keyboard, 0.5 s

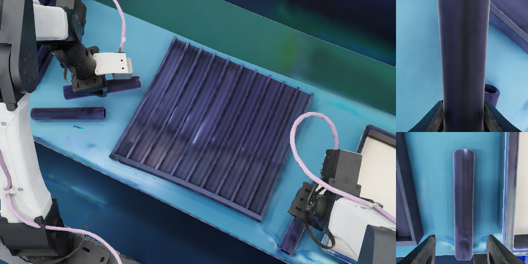R 235 847 130, 9 98 17, 87 1 -50, 44. L -228 878 421, 19 98 -4, 19 -7 -98, 31. Camera 959, 0 94 33, 100 0 0

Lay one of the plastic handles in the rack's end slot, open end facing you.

R> x1 L> d43 r3 s22 q20 x11
